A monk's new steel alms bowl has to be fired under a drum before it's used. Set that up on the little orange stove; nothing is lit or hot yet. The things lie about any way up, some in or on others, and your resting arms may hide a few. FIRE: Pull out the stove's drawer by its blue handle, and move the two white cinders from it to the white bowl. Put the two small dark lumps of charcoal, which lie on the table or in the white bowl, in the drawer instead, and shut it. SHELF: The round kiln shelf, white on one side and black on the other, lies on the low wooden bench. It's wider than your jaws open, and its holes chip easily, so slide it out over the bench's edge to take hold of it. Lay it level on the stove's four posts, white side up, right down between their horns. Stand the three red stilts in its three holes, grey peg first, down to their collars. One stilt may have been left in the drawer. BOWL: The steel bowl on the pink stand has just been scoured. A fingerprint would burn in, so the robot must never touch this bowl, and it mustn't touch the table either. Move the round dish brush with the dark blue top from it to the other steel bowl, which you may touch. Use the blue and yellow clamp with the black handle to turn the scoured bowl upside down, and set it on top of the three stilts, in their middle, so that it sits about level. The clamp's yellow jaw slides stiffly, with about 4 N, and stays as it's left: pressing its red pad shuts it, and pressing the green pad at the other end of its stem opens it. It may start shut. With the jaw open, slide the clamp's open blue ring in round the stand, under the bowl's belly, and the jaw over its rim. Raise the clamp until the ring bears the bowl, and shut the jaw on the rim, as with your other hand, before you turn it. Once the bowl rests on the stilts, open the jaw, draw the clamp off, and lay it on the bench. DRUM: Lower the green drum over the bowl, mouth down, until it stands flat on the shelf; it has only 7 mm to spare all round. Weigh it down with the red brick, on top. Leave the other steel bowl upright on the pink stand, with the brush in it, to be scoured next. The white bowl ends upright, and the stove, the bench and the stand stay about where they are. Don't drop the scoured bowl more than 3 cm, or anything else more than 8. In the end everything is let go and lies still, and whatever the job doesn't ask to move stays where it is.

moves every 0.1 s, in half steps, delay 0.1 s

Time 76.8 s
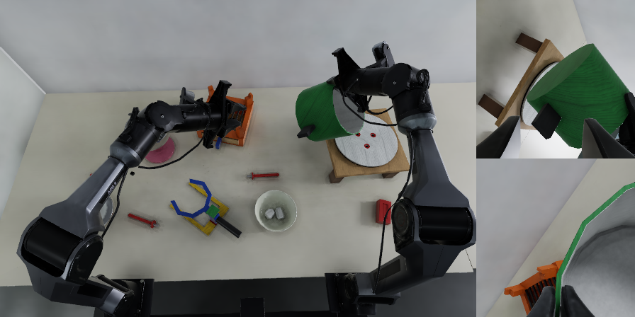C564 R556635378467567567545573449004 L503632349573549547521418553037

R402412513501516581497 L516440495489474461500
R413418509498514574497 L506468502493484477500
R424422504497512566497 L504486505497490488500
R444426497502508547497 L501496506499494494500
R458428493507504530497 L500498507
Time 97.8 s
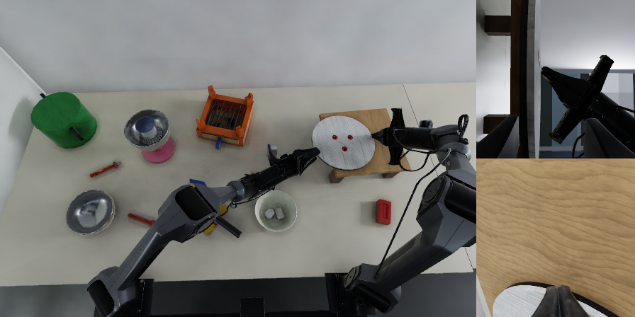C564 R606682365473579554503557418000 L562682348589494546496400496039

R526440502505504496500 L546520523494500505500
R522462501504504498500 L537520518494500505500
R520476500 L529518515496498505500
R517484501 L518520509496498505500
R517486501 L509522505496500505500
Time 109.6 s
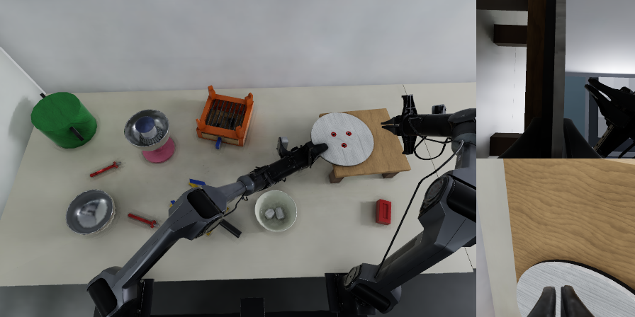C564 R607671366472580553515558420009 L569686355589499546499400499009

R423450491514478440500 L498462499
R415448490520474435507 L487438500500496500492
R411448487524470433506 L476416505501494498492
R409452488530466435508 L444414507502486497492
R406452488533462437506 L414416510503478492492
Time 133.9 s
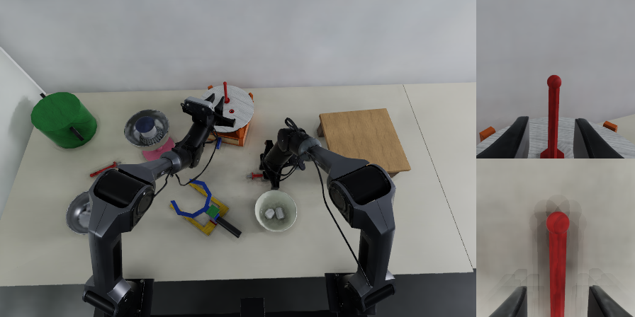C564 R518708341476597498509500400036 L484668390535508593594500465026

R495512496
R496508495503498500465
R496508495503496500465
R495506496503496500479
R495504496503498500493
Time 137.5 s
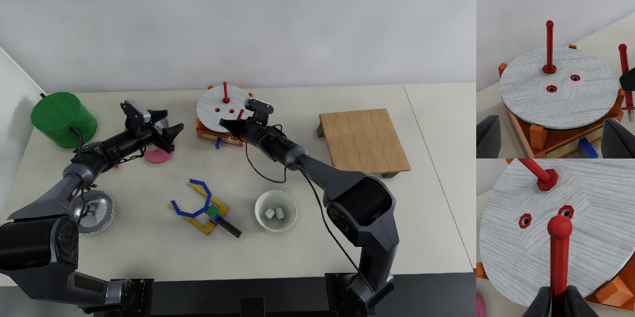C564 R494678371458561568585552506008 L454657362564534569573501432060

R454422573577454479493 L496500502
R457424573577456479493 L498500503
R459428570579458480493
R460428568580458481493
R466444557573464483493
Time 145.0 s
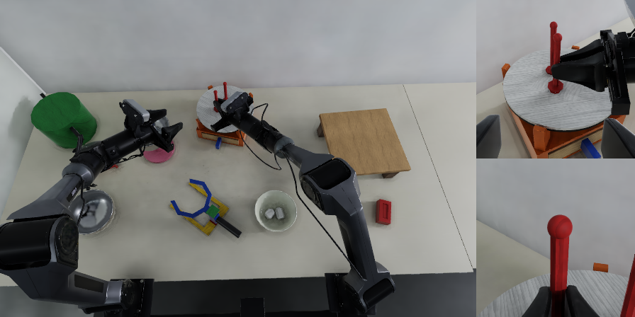C564 R481677392431516571571498570008 L453657362563534569574501432060

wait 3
R500508500
R499514502
R496520499
R494524498
R494520498
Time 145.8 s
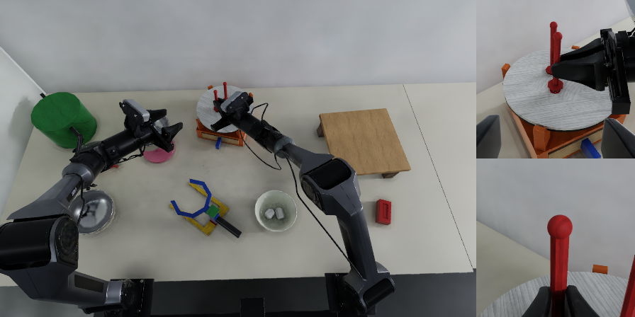C564 R481677392431516571571497570008 L453657362563534569574501432060

R496514499
R498510499
R498510499
R498510499
R498508499
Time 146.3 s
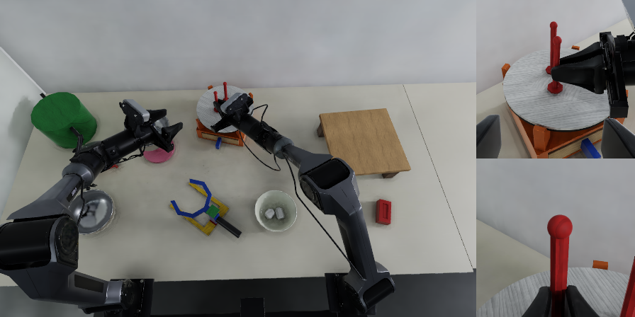C564 R480678392431516571572497570008 L453657362563534569574501432060

R498508499
R498506499
R498504499
hold
hold
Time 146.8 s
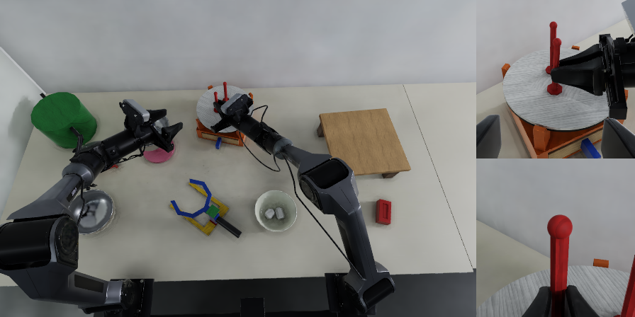C564 R480679392431515571572498570008 L453657362563534569574501432060

R517500485500500500519 L477502497495484496500
R535498471498500499519 L455502496490466493500
R547476458498500499514 L423506491484446488495
R553444455 L401508487481432485495
R547426468506502502500 L388512485478424483494
R540428478506502502500 L384518484475422480500
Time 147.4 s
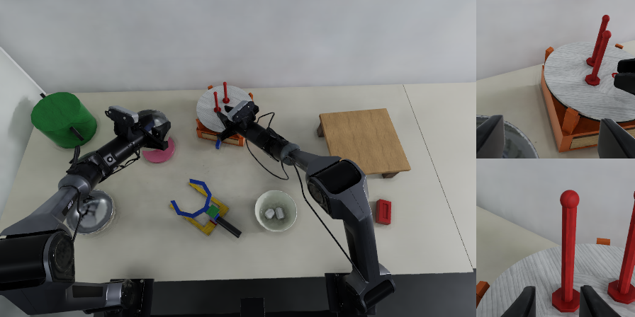C564 R486677384431518570571500570026 L442659361543538582590491458055

R526452490 L383522481474424478495
R515474497 L386528478473424476500
R510486503 L390532476472426474495
R510492503 L391536474471426472500
R510490503 L398538475472428471495
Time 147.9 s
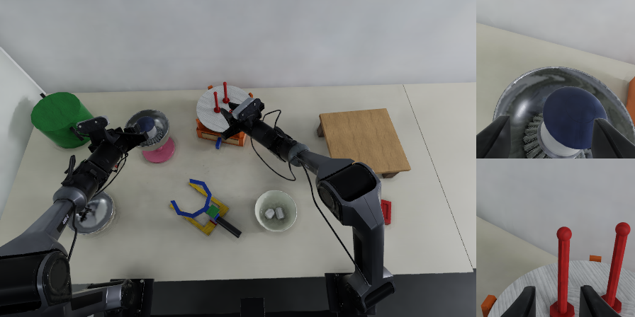C564 R489671382431516571571499570026 L417666357499554584594472519047

R509490505 L401536477473430469500
R509490505 L407540479472430468495
R506494505 L413546479470432467500
R503498502 L421550477470432464495
L427550477469434461500
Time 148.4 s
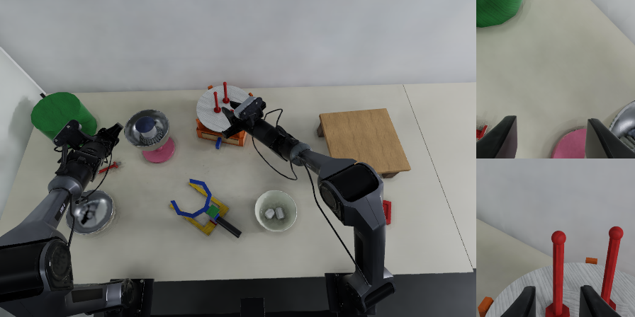C564 R490670382431516571572498570026 L399673353474572564564463567039

L434552477470434460500
L441552478472436458500
L450552479471438455500
L457552480473438454500
L467552480472440451500
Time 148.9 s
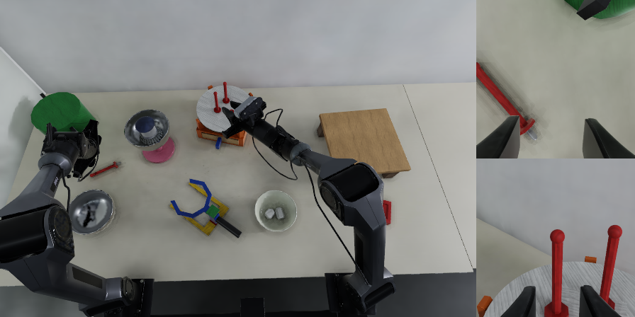C564 R490670382431516571572498570026 L388682350474589538520466592037

L476552479473442449500
L485550481473446444500
L493548482474448442500
L504542485476456446500
L511536486478464450500
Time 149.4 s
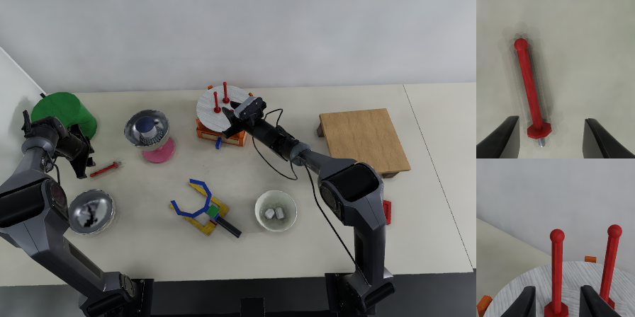C564 R490670382431516571572498570026 L383693348502599514468488594037

L511522489484480468500
L507510490492490484500
L502502494496498495500
L500498497
L499500494
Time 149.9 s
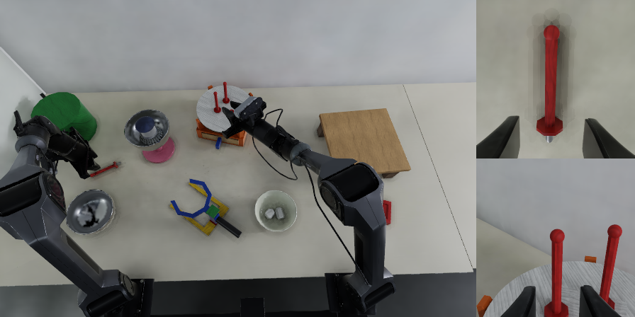C564 R490670382431516571572498570026 L385696348514599509458498591037

L499500494
L499500494
L498502496
hold
hold
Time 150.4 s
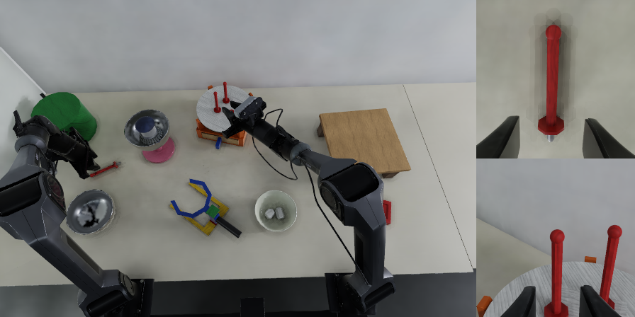C564 R490670382431516571572498570026 L385696347515599508458499591037

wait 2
L504520501
L509538505
L511556506
L508566509
L510558513
L511546516
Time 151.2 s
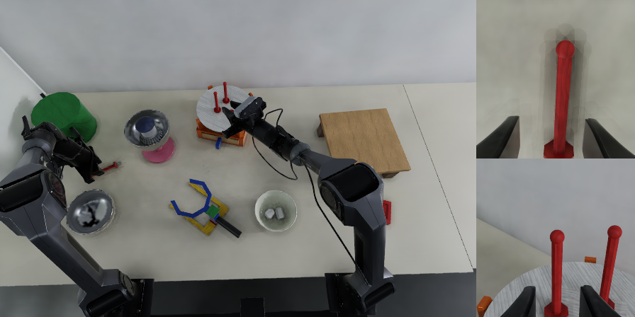C564 R490670382431516571572498570026 L386704346515599506457501590037

L509532515
L509526512
L507516510
L508510509
L507504508504500501463
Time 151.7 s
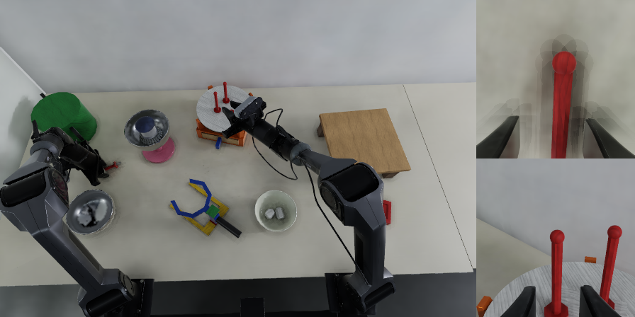C564 R490670382431516571572498570026 L386710347515599506457501590037

L507502508503500502463
L505502509503500502479
L505500509504502501493
L504500508502502501494
L502500504502500501494
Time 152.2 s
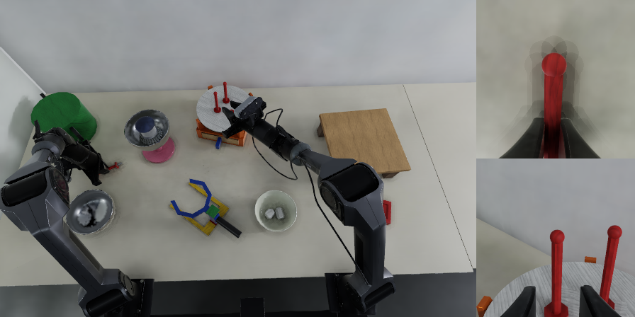C564 R490670382431516571572498570026 L387710347515599507457500590008

hold
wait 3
R520496490500498497508 L500476500
R539490479496496495508 L501450498
R573486461492492491517 L505414496505504504493
R601484451487492490513 L507386498508508506493
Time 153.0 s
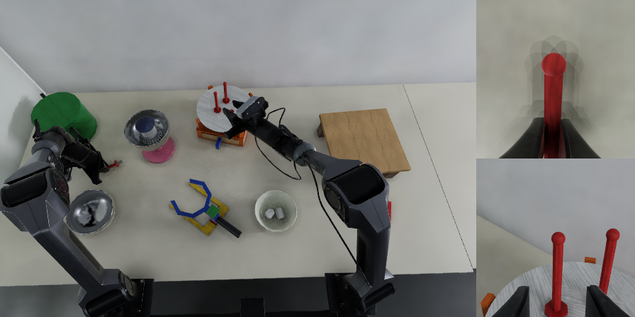C564 R494667379430518569570497572040 L388706348514599509458498591008

R615484442486490489519 L524374498521524519493
R619482437486490489514 L540374500534538528493
R612482437487488490508 L555384504542550537493
R604482436487488490500 L559394515547554541493
R580488448488490493500 L567400521548556542493
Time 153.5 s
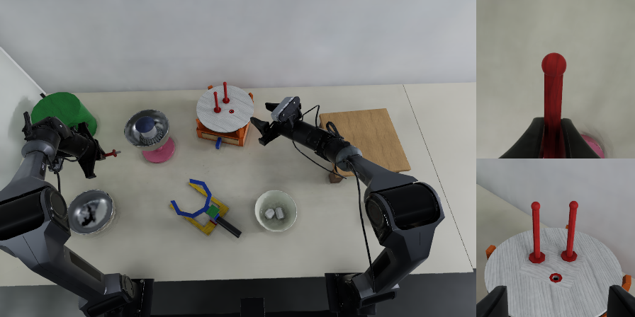C564 R516661369428528564565496576060 L396684348504597526479476595008

R557496458489492494500 L572402525547556541493
R531504473491496498500 L576406529547556541493
R513508483494498501500 L581410532548558539493
R505510491 L589416535548558539493
R502508494 L595418538548558539493
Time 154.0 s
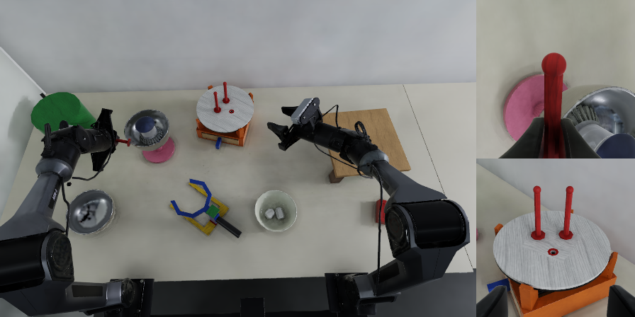C564 R525659363427533560562496578060 L413667353497583556526447581008

R504508495 L604422542548558539493
R504508495 L609424546550558541493
R502506497 L616430549550558541493
R501504498 L621434550551556539493
L624442552549554538493
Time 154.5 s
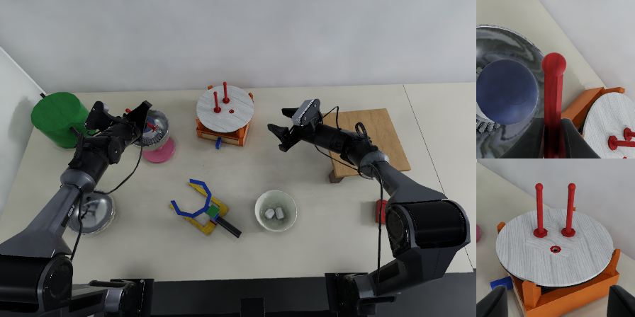C564 R526660363427533559562497578060 L436655362507561579567439542008

L626456556548552539493
L628470560548548539493
L630474564549546538493
L628482566552542537493
L627490568553540536493
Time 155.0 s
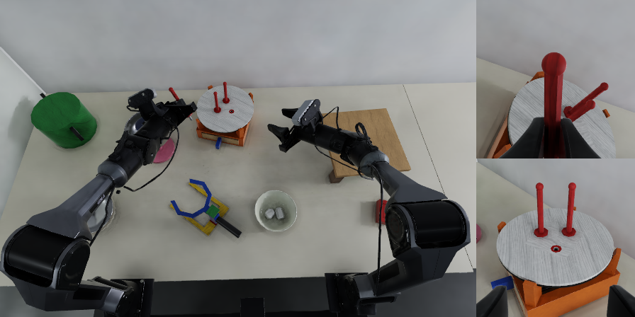C564 R526660363427533559562498578060 L465651374528538588589456490008

L622508568554536534493
L619520569554532534493
L607538565554528534493
L594548562554524534493
L566552548543518526493
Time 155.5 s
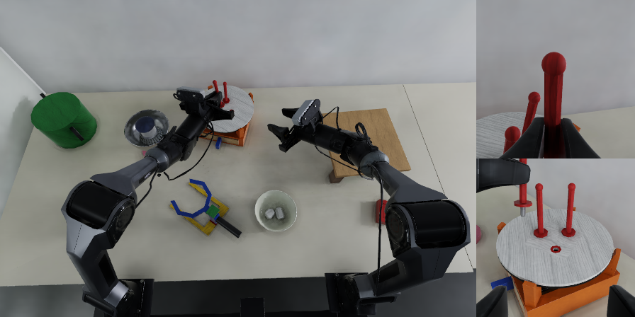C564 R526660363427533559562498578060 L487659386542519589590483461008

L543548536534512518493
L521540521521506509493
L510532513513504503493
L504512508510502500493
L502494507507500500493
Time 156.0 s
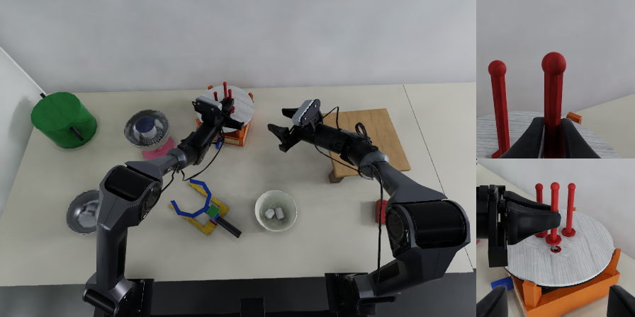C564 R526660363427533559562498578060 L494673391547510588588499453008

L501488506
L501490506
L501490506
L501488506
L501490506
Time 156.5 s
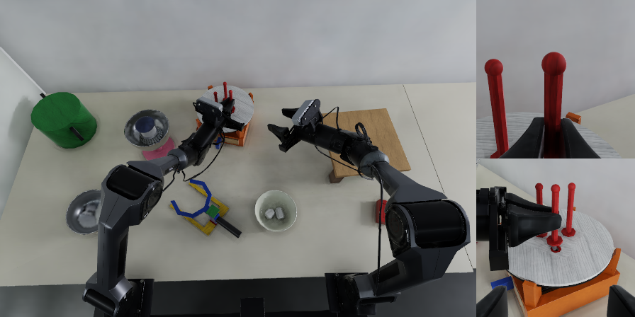C564 R526660363427533559562498578060 L494673391547509588588500452008

L499494504
hold
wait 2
L497504500
L497508498
L497510498
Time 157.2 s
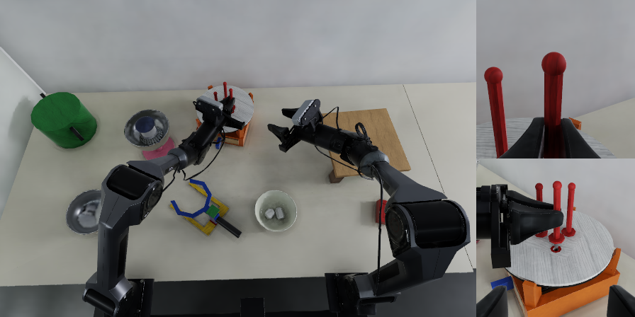C564 R526660363427533559562498578060 L494672392548508588588501452008

L497512498
L496514499
L496516499
L496512499
L496508499
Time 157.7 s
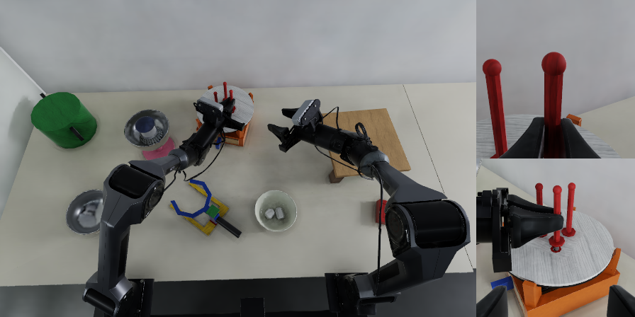C564 R526660363427533559562498578060 L494673392548507588588501452008

L497508498
L496508499
L496508499
L496508499
L497508498
L497508498
L498508499
L498504499
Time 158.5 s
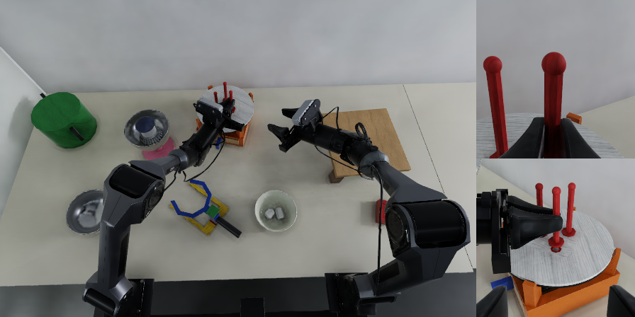C564 R526660363427533559562498578060 L494674392548507588588501452008

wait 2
L500510500
L500518503
L500522503
L500520503
L502510501
hold
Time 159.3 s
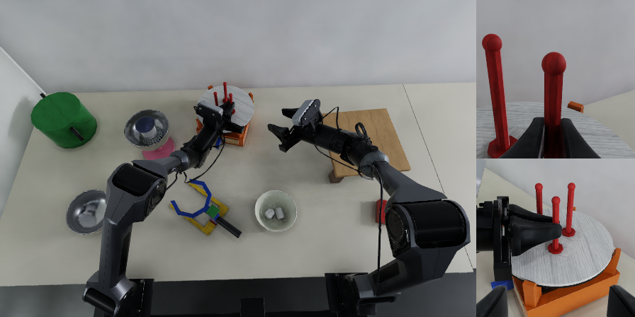C564 R526660363427533559562498578060 L494677392548508588588500452008

hold
L500504503
L500504503
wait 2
L488502483499500502519
L476502466499498502519
L464482445499498502514
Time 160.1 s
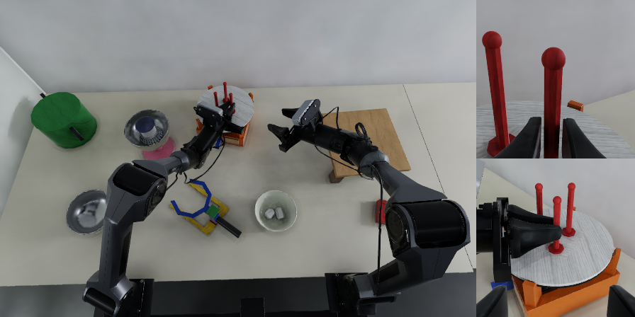C564 R526660363427533559562498578060 L493679390548509588588500452018

L463440436
L442412440491492498512
L421400449479486501512
L395414459459476504521
L380436463447470507515
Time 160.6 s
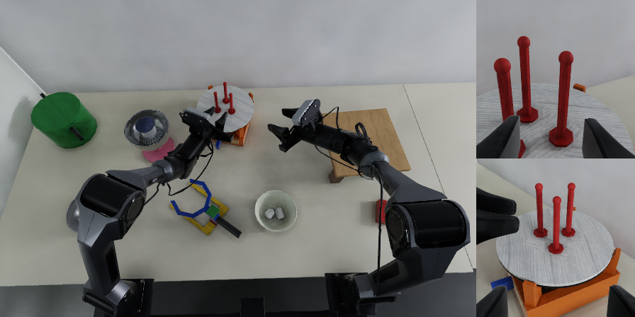C564 R526660363427533559562498578060 L483670379543519588590499456041

L384460467444470507518
L394474467445474509511
L420478473458480505510
L439478478469484504505
L437478477470482502511
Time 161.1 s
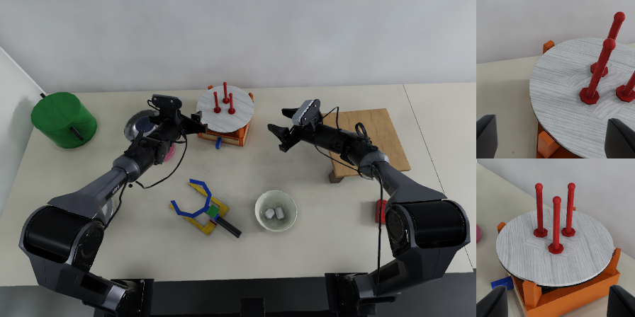C564 R526660363427533559562498578060 L461664372524554581597493476067

L427476477466480504509
L400476469455474509513
L382478463446470511509
L379486457443470512505
L382494457443470512500
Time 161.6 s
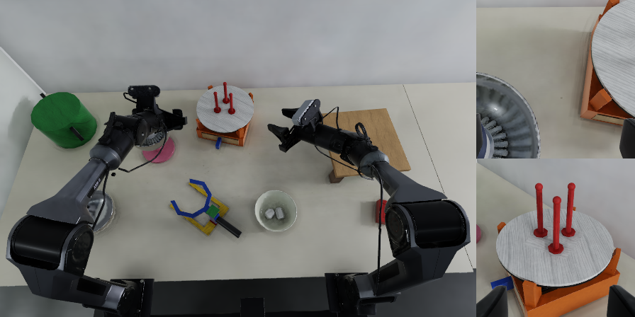C564 R526660363427533559562498578060 L441661366507578562600494496084

L408504465454476510500
L432510470464482508500
L459504481481490505500
L479496489492494504500
L489492494
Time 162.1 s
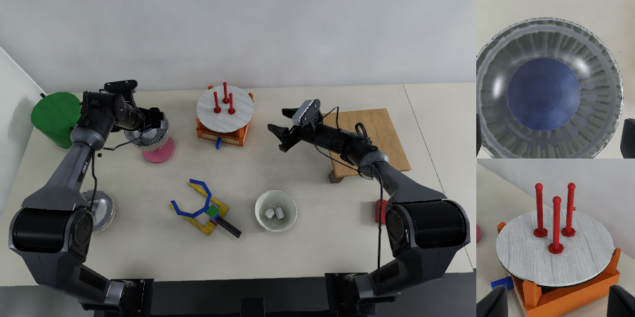C564 R526660363427533559562498578060 L430663361498590543600498508084

L491490498
L493490500
L493490500
L494492498
L496494499
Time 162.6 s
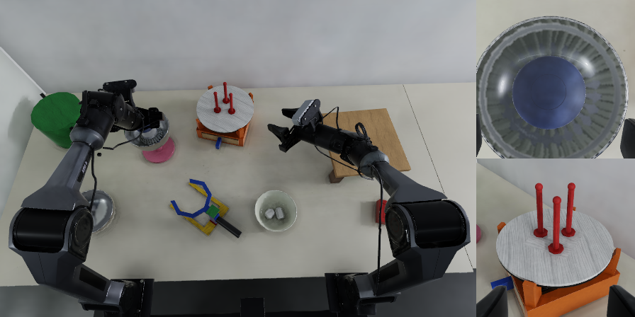C564 R526660363427533559562498578060 L429663361497591542600499508084

L498494499
L498494499
L500496500
L500496500
hold
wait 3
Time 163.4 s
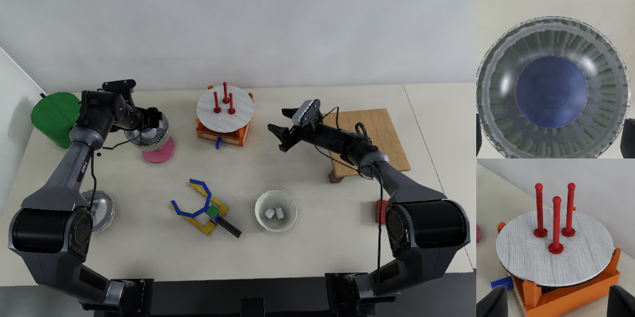C564 R526660363427533559562498578060 L428662361496591542600500509084

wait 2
L498516509
L497532518
L496548528
L497564533498502499500
L498564529
L499554524
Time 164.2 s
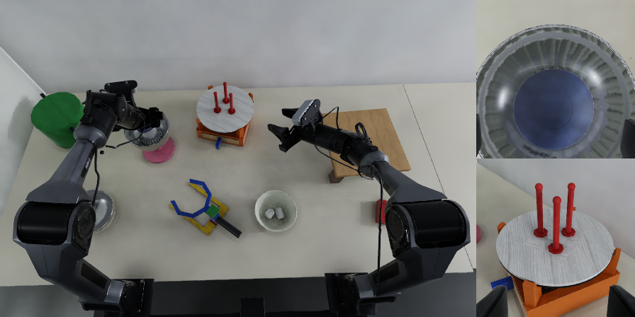C564 R526660363427533559562498578060 L427667364496590543600500509084

L501542518
L503536515
L503528510
L504522505
L503518502498502499494
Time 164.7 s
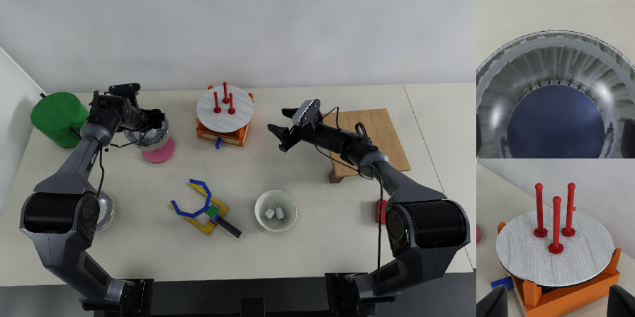C564 R526660363427533559562498578060 L427672367496590543600500509084

L503516502498502499494
L503516502498502499488
L503516502498502499488
L504514501498502499488
L503510500500502500488
